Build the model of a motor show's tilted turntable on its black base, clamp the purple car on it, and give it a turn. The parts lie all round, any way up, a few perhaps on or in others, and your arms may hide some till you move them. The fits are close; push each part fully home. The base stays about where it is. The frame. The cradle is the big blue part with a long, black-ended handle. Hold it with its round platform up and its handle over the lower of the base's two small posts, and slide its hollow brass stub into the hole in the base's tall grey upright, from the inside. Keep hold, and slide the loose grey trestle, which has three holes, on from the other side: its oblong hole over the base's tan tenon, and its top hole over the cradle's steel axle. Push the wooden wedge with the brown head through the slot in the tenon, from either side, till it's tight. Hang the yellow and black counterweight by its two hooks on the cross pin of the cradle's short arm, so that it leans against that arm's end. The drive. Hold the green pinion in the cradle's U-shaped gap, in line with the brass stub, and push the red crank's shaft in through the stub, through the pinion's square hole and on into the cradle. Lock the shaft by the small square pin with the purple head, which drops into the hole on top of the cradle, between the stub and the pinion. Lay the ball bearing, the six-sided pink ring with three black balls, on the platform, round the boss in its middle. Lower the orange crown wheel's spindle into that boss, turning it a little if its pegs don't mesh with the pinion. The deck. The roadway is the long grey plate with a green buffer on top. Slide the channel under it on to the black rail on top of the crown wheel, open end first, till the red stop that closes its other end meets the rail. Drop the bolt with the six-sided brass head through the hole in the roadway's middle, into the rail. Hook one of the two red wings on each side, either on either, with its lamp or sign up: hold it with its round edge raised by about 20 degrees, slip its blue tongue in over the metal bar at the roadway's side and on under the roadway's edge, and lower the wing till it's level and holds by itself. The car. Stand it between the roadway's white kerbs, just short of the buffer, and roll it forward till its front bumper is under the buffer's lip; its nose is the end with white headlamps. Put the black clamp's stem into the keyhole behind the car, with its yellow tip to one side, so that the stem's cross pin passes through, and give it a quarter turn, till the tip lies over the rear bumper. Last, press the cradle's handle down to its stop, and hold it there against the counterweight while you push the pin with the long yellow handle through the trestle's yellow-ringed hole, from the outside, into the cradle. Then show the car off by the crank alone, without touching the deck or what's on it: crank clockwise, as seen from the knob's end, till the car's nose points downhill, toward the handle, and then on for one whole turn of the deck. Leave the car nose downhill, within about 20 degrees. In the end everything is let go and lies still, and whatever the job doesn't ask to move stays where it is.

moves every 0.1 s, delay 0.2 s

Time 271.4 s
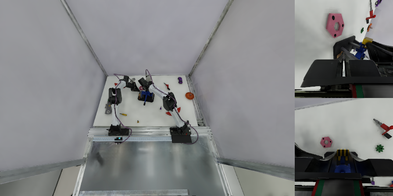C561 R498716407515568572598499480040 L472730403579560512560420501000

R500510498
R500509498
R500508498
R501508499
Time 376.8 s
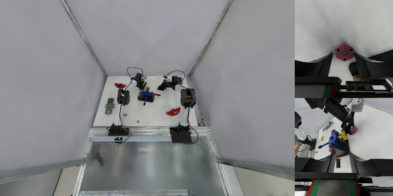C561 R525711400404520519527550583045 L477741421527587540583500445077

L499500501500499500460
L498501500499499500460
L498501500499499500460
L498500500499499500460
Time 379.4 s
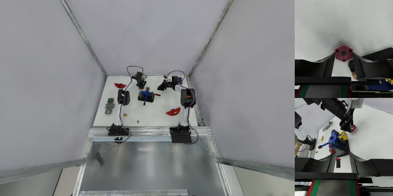C561 R525711400404520519527550583045 L476736421525588540583502444059

L500419517522507501490
L497412517524509503490
L498423515521508503490
L496412514524509504490
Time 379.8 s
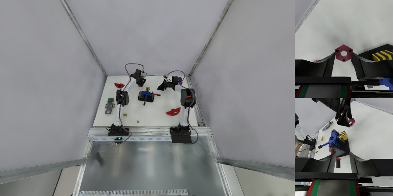C561 R525711400404520519527550583045 L475724423525585547579511439059

L498426512520507502490
L496418509523508504490
L494408507525509505490
L495419506523507504490
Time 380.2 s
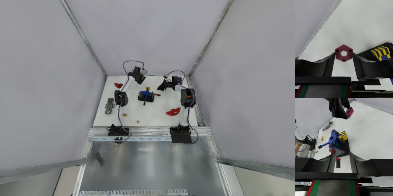C561 R525711400404520519527550583045 L474711426525580555574521436059

L494411504525508505490
L493408500527508506490
L496427501522507505490
L495423498524507507490
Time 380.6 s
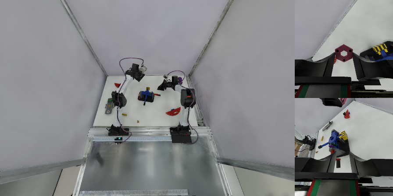C561 R525711400404520519527550583045 L471694426524572565569534436059

L502429492523507505490
L507434484521507505490
L519452478512505499490
L528468478505503494490
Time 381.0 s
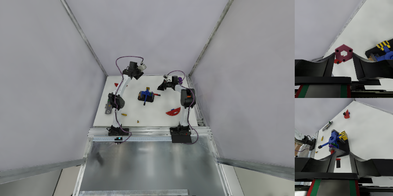C561 R525711400404520519527550583045 L468681424523566572562547437059

L528484482500501492490
L527501479494499491490
L526508476491498490490
L528513474490498490490
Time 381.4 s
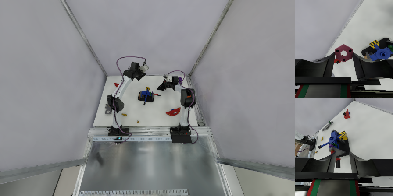C561 R525711400404520519527550583045 L475677417527564572560547435059

L529520472488497490490
L529524469487497490490
L529523469487497490490
L528522468487497490490
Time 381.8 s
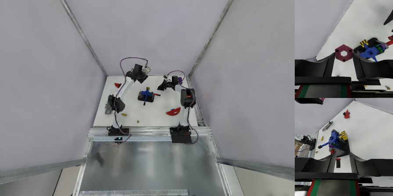C561 R525711400404520519527550583045 L481684410528571564565535433059

L527519468487496490490
L527519468487496490490
L524520469487496491490
L521520472488496491490
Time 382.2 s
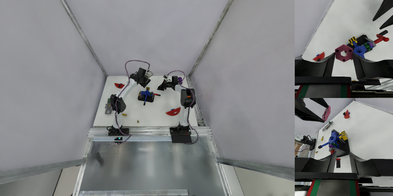C561 R525711400404520519527550583045 L488694401529579554569521431059

L518518476489496492490
L516513480491496493490
L514504487495498494490
L512505490496499495490
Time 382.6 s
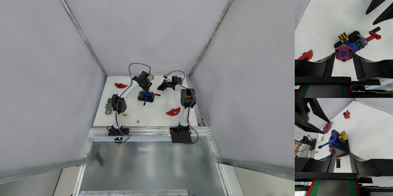C561 R525711400404520519527550583045 L492703393529585544573510433059

L510509491496500495490
L508511491496500496490
L508510493496500496490
L510504497498500496490
